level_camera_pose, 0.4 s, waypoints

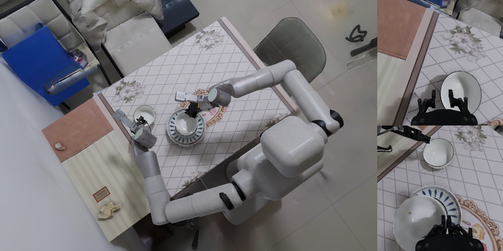R 0 1345 356, -54 84 -1, 11 9 99, 4. L -262 1400 309, -33 83 45, 60 -19 78, 27. Camera 1497, 0 98 21, 100 0 0
R500836339446584499511509599004 L435850327467583545560481578027

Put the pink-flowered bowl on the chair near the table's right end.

R496839369446583514541511590000 L434848327467583545560481578028
